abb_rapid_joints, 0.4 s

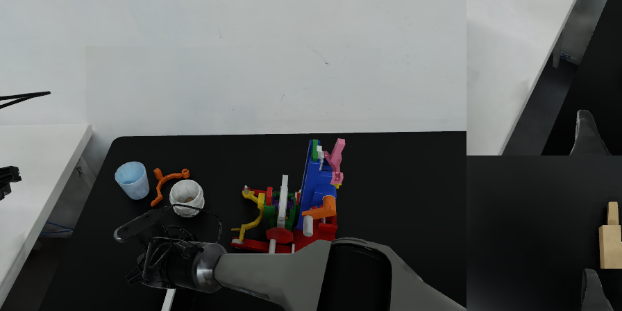R joints 67 142 -106 -28 36 50, 282 199 46, 41 27 -87, 57 -82 1, 35. L joints 23 66 -54 1 45 -2, 284 412 292, 56 24 -79, 38 -93 -1, 37. Camera 20 25 635, 68 3 -73, -1 -100 -4
T_ROB_R: MoveAbsJ [66.6,141.8,-106.1,-28.5,35.9,50.4], vmax, fine, tool0;
T_ROB_R: g_MoveTo 34.6;
T_ROB_L: MoveAbsJ [23.0,66.1,-54.3,0.9,45.0,-1.8], vmax, fine, tool0;
T_ROB_L: g_MoveTo 36.7;

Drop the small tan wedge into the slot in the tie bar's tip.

T_ROB_R: MoveAbsJ [65.6,146.2,-110.6,-28.3,35.0,49.6], vmax, fine, tool0;
T_ROB_R: g_MoveTo 34.2;
T_ROB_L: g_MoveTo 36.0;
